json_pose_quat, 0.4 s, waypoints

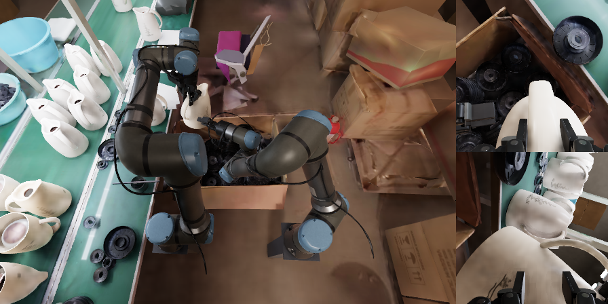R 523 192 199, 48 84 -25, -18 38 91, 40. L 572 252 288, -22 17 -96, 57 82 2, 34. Camera -120 22 1088, 47 3 -88, 5 -100 -1
{"right": {"position": [0.523, 0.192, 0.199], "rotation": [0.257, 0.068, 0.788, 0.555], "gripper": 0.040}, "left": {"position": [0.572, 0.252, 0.288], "rotation": [0.131, -0.297, -0.945, -0.051], "gripper": 0.034}}

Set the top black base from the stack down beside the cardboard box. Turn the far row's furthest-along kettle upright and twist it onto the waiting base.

{"right": {"position": [0.509, 0.201, 0.147], "rotation": [-0.043, 0.330, 0.772, 0.542]}, "left": {"position": [0.542, 0.316, 0.293], "rotation": [0.115, -0.268, -0.956, -0.037], "gripper": 0.000}}
